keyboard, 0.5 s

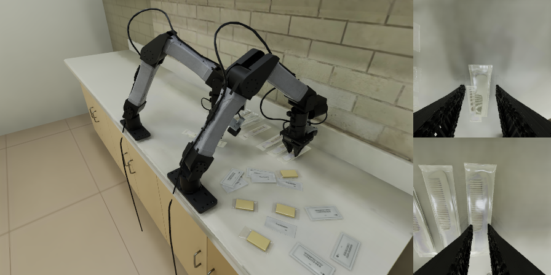R 338 547 713, 11 99 8, 60 -1 -80, 27. L 44 528 788, -1 100 0, -49 0 -87, 55. Camera 562, 0 56 83, 100 0 0

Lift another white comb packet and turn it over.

R> a1 r10 s1 z14 L> d1 f18 x33
